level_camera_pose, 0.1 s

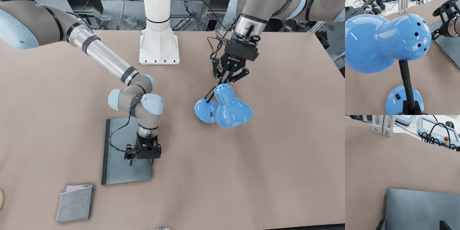R -106 674 70, -19 80 -57, -95 -29 -8, 87. L 205 441 333, -17 91 -39, -92 0 39, 13. Camera 704, 4 91 42, 100 -5 0
R473669268481580443405471492087 L551610333483591461408500539013

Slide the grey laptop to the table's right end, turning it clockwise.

R468669268477581446405470496088 L549610332483591461408500539000
